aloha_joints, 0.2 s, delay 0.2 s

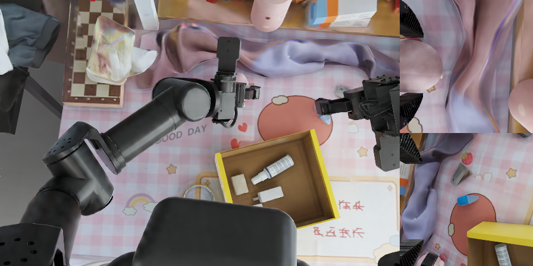R joints -40 -70 55 -113 73 -55 41, 383 -288 202, 30 9 -95, -30 95 -1, 105. L joints -35 6 -62 -63 85 32 49, 433 -57 33, 33 -16 -93, -8 -99 14, 82. Camera 118 18 1263, 16 1 -99, 4 -100 0
[-0.614, 0.107, -1.075, -1.106, 1.485, 0.565, 0.858, 0.78, -0.705, -1.218, 0.965, -1.980, 1.276, -0.960, 0.713, 1.00]

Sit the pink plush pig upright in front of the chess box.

[-0.614, 0.107, -1.075, -1.106, 1.485, 0.565, 0.858, 0.56, -0.705, -1.218, 0.965, -1.980, 1.276, -0.960, 0.713, 1.00]
